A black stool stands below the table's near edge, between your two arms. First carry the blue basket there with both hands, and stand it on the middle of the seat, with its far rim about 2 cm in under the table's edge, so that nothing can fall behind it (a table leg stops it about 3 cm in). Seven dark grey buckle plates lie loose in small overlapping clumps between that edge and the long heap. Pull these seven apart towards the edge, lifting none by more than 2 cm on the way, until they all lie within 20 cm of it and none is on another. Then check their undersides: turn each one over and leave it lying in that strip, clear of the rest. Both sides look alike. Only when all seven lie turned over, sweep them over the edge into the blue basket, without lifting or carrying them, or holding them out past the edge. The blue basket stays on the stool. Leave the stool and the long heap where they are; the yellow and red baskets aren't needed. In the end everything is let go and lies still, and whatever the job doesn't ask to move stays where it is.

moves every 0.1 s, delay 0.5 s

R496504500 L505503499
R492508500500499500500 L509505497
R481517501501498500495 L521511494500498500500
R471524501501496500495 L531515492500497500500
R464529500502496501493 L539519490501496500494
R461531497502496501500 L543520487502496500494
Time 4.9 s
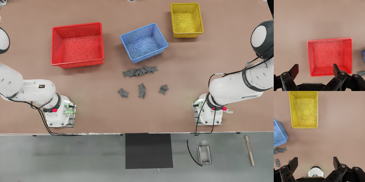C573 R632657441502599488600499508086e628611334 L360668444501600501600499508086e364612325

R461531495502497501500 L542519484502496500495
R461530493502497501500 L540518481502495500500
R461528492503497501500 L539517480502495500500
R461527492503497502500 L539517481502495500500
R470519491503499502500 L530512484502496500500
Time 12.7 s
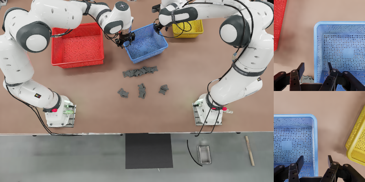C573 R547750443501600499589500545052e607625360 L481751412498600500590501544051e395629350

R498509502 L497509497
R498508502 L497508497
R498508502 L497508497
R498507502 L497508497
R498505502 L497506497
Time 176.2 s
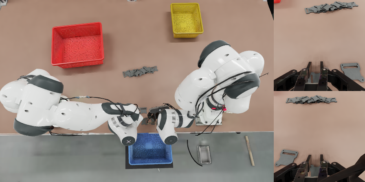C573 R535780301485579560597500525023e581625310 L492781302498578563600502502023e418637276

R508503466499504498500e497506480 L501510464497496502500
R508504466499504498500e497507478 L501511464497496502500
R510503462499505498500e499507476 L501511463497497502500
R510503454499504498500 L501511462496497502500
R509502454499503497500 L501510460496497502500
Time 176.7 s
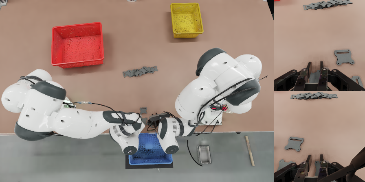C573 R535780290484578560597500525023e580626304 L495781292498577564600501501023e419640272

R508503462499503497500 L501510459496497502500
R507502467499504497500e499507480 L500511460496496503500
R506503468499504497500e501507480 L500512462496496503500
R507500466498504497500 L501514464496496503500
R508501466498503497500 L501513466496497503500
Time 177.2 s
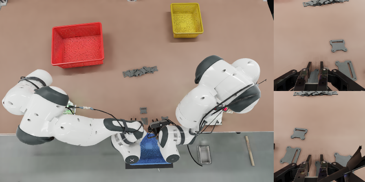C573 R536780278484578560597501526023e580628298 L498781282498576565600501501023e419644268

R507502473498503497500 L499512469495497502500
R506503480499503497500 L498512471495497502500e508512498
R506504485499503497500e505504484 L497512473495497503500e508511500
R506503485499503496500e507502483 L496513477495497503500
R507503482498503496500 L497514480495496503500
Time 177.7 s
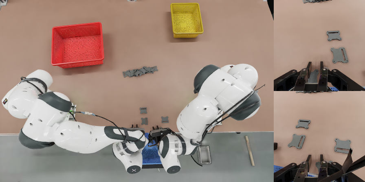C573 R537780267484578560597501524023e579631291 L500781272498576565600501502023e420648265

R507502479497501496500 L497514482495496503500e508510501
R507502480497501496500 L497514481494496503500
R506501483497502495500 L497513479494496503500
R504500488498502496500e509499489 L496515482494497503500
R503498491498502496500e510498490 L495514485494497503500
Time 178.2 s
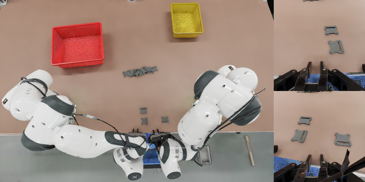C573 R537780264484577562597501523023e580632287 L501781266499576566600501501023e421651263

R503497493498501496500 L495512492495496503500
R504496493498501496500 L496510497495496503500
R504495494498501496500 L496509500495496503500
R500500500500500500500 L500500500500500500500
R500500500
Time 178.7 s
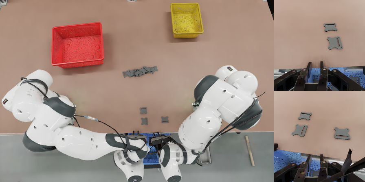C573 R537782260485578561597501523023e581633283 L502783261499576565600501501023e422653262

hold
R502500499
R502500499
Re498500504 L501498501
Re498500504 L501498501
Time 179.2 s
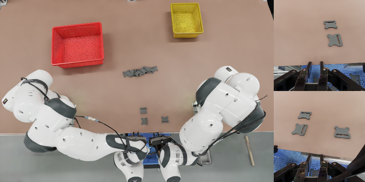C573 R537782259485578561597501522023e582633281 L502784261499576565600501501023e422654261

L501498501
L501498501
L501498501
R500500502 L501498501
R500500502
R500500503
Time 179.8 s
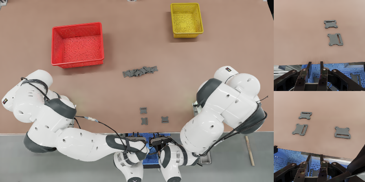C573 R538782259485577561597501523023e582634281 L502784261499576565600501501023e422654261

R500499502
R500499502
hold
hold
hold
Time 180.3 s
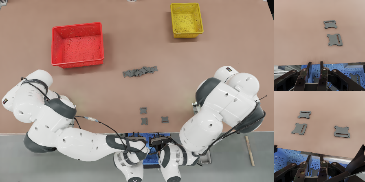C573 R538782259485578561598501522023e582634282 L502784261499576565600500501023e422654261

hold
R500493500
R500487500
R503475508499502499500 L499493501
R506463515499504499500 L499487501
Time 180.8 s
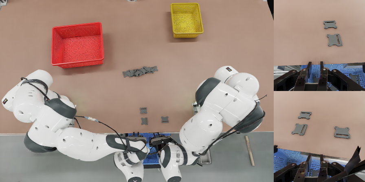C573 R538782259485577561597501523023e582633282 L502784261499576565600500501023e422654261

R513462528499506498500e533467520 L500477508
R521466538498508497500e537465522 L501469514
R525473539498508496500 L501468517
R527481540497508496500 L501472527499501501500
R528487540496508496500 L501479536
R527491538495508496500 L501485540498501502500
R527494538495509496500 L503493543497502501500
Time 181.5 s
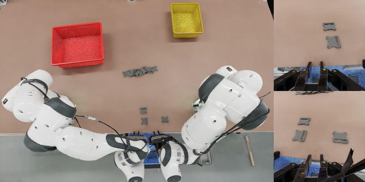C573 R538776265487576563598503517023e585629285 L504780262499576565600500502023e422652263

R526494537495509496500 L505497543497502501500
R525494535495510497500 L505499543497502501500
R521497528495509498500 L505500542497502500500
R518501521494508498500 L506500542497503500500
R515504515495507499500 L506499541497503500500
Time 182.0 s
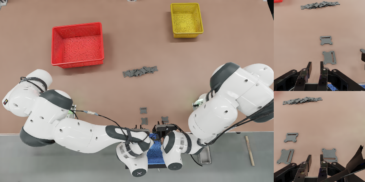C573 R546773281494576565600501508023e591623291 L507772275498575566600502502023e421646268

R511504508495506499500e510495500 L506499541497503500500
R508503503496504499500e510496497 L507499541497502500500
R505502498496503499500 L507499537497502500500
R506504494496502499500 L506503531497502500500
R506506492496502499500 L504507524497502500500e504497514
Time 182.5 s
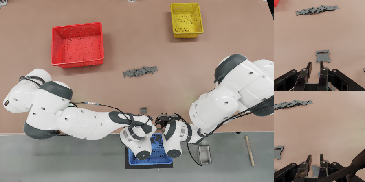C573 R552775294501577564600499499023e593620295 L510773294497576565600503501023e423643275

R505507493496503499500 L503509516497503499500
R504508494497503499500 L501510508498502499500
R504509495497503499500 L500512501498502499500
R503510494497503499500e501504487 L500513497
R503509494497503499500e502504486 L501515495
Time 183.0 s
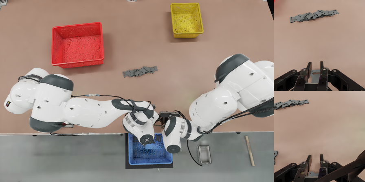C573 R553776296502577563600500497023e593620295 L514773310496577564600504500023e425643281

R503508494498503499500 L502515495
R504507493498502498500 L503515495
R503507492497502498500 L503515496
R502507493497503498500 L504513496
R502506493497503499500 L504512496
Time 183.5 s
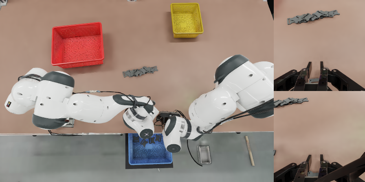C573 R553778297502578563600500497023e593621294 L513776313497578563600504499023e427643283

R502505493497503499500e504502488 L505511496
R501505493497503499500e506502487 L505511495
R502504493497502498500 L505510495
R503503492497501498500 L506510495
R502503494498500497500 L506509495
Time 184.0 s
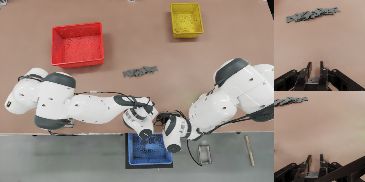C573 R553779297502578563600500497023e594621291 L513778314497578563600505499023e427644282

R500501498 L506508495
L506508495
R498500500 L506507495
R498500499 L505506496
R499500498 L504505498
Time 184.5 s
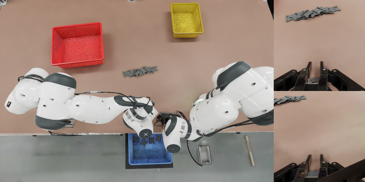C573 R554780295503578562600500494023e595622289 L512779314497578563600505498023e428645282

R499500498 L504502499
R498500499 L502502500
hold
hold
hold
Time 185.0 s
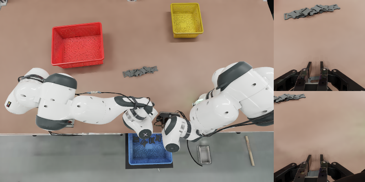C573 R554780295505579561600498495023e595622288 L513781312498578562600504498023e428645282

hold
hold
hold
hold
hold
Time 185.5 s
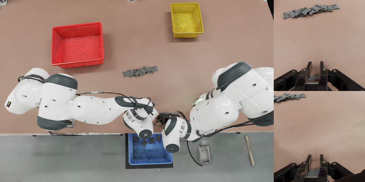C573 R554780295505579561600498495023e595622288 L514781312499578562600503498023e428646282

R500500499 L499501497
R500500496 L499501493
R500500491 L499501485
R500500485 L499501477
R500501480 L498502470
R500501477e506504483 L496502465
R501502477e507505481 L495503464
R500503477 L494503463
R499503478 L493504464
R499505479 L492505464
R498506480 L492507464499497502500
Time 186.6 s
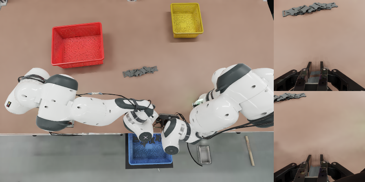C573 R553780292505579561600498494023e595623286 L515781308500579562600502497023e428646281

R499507479e503508482 L491506462499497502500
R499506476e504508482 L491506460498497502500
R499507474 L490506459498497502500
R499507473 L490506458498497502500
R498507474 L489504457499497503500
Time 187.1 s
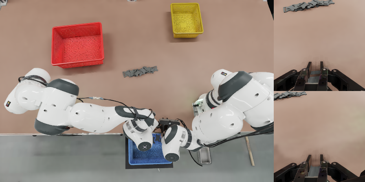C573 R553780284505578562600498494023e597624281 L516781296502578563600502496023e428648277

R498507475 L488504450499496503500e499513482
R498507474 L488504443499496503500
R499507473 L490505449499497502500
R500508472 L491506458499497502500
R500507472 L491508464499497502500
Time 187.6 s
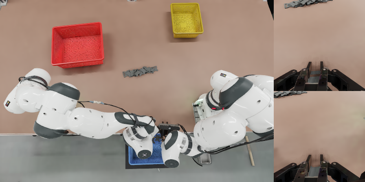C573 R553780277505578562600498494023e598626277 L516781288502578563600501495023e428650274

R500507474 L491507467498497503500
R500505476 L490508471498497503500
R500505479 L489508471498497503500e499512489
R501504481 L489508468498497503500
R501504484 L489507470498497503500
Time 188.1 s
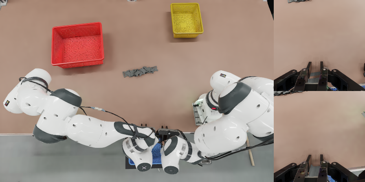C573 R552780269505578562600498495023e598628274 L515781273502577563600501496023e428654270

R501503487 L489506473498497503500
R500502490 L488506472498497503500e498510488
R500500491 L488507471498497503500e498511488
R500499492 L489509475498497503500
R501498493 L489510481498497503500
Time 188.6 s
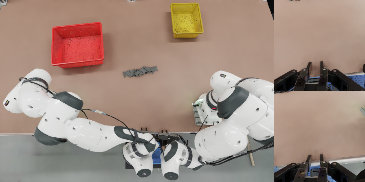C573 R552781263505579561600498495023e598630271 L516781268502577563600501495023e428656268

R502497495 L489508485498497503500e498507492
R502497496 L489507487498497503500e498506492
R502497497 L490504493499497503500
R502497498 L491502497500498502500
R500500500 L500500500500500500500
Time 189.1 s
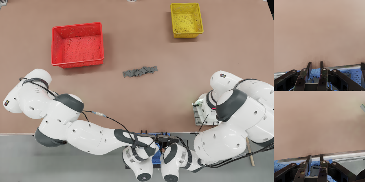C573 R551782260505579561600498495023e597631270 L516782263502578563600501496023e428658266

L500500500
L500498500
L499496500
L498494500
L498493500e499497500
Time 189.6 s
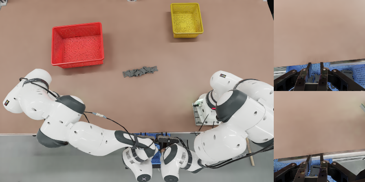C573 R551782260505579561600498495023e597631270 L514786261501578562600502496023e429660266

L498493500e499497500
L498493500
L498493500
L498493500
L498493500
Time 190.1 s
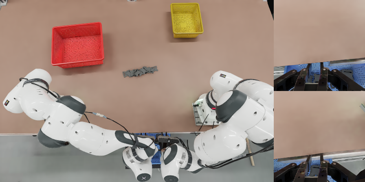C573 R551782260505579561600498495023e597632269 L515787261501579561600502496023e429661266

L498493500
L497494500
L497496500
L497497500
L497498500
L497499500
L498500500
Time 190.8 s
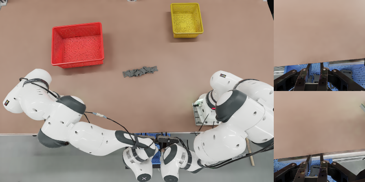C573 R551782260505579561600498495023e597632269 L515786261501579562600501496023e429661266

L498500500
L498501500
L498501500
hold
hold
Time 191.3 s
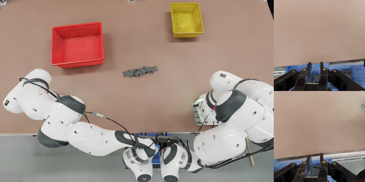C573 R551782260505579561600498495023e597632270 L515785261501578562600502497023e429660266

hold
hold
hold
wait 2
R500493500 L501494500
R500486500 L501488500
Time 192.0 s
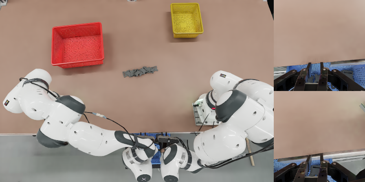C573 R551782260505579561600498495023e597631270 L514785261500578562600502497023e428659266

R504472504500499500510 L497475503500500500506
R509459508499499500510 L492463505500500500507
R520451519498499500520 L477458513500500501515
R532448529498498500511 L464457520501500501509
R539453537498498500521 L455462524501500501517
R542459541498497501512 L453468525501501500508
R539465539498497501511 L457474523500501499508
R536469538498497502506 L459477521500500498509
R534471536498497502506 L461478521500499497509
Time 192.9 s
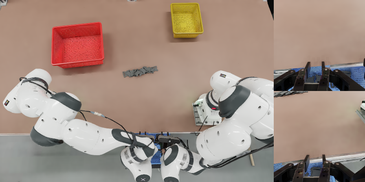C573 R553773262507578563600498492043e600626276 L511775263500579561600502497039e424651268

R531474534497497502506 L465479519500499497508
R525479527497497502500 L469481517499500496504
R519483521497497502500 L474482514499500496500
R514487516498497502500 L480485512499500496500
R510491513498497502500 L485487509500499496500
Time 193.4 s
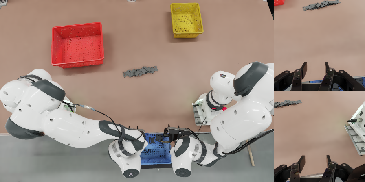C573 R566761274508577563600497492060e609616291 L494764271498578562600505496056e414635275

R508493510498497502500 L490489507500499496500
R506494509499497502500 L495492504500499496500
R505495508499497502500 L498493503500499496500
R504496506499497502500 L499494502500500496500
R503496506498497502500 L500494502499500496500
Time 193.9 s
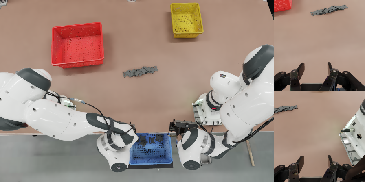C573 R572756280508578562600497492061e615612301 L483759277499578562600505496060e406626280

R503496505498497502500 L500493502499499496500
R503496505498497502500 L500492502499499496500
R504496504498497501500 L502493501500499496500
R503497503 L505495500500499496500
L506496499500499496500
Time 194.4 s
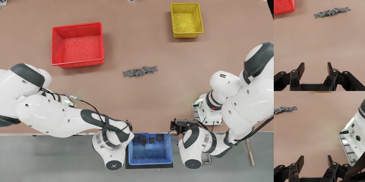C573 R573755281508578562600497492061e616611303 L479757279499578563600505496060e402623282

L508497499500499496500
R498502499 L508497499500499496500
R498503498 L508497498500499496500
R498503498 L507497498
R498503499 L505498498
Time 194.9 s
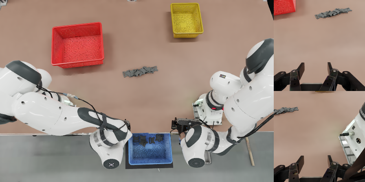C573 R574754283505579561600498495061e617610306 L476756280499578562600505496060e400621284

R499502499 L504498499
R499502500 L503499499
R499502500 L503500500
R499502500 L502500500
R499502500
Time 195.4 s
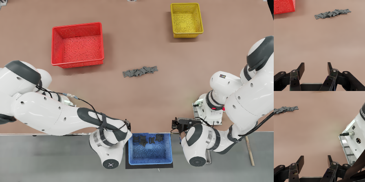C573 R574754283504580560600498495061e618610308 L478755280501578562600502496060e400621284

R499502499
R498502499
R498501499
R498500498
R498499498
R498499498
hold
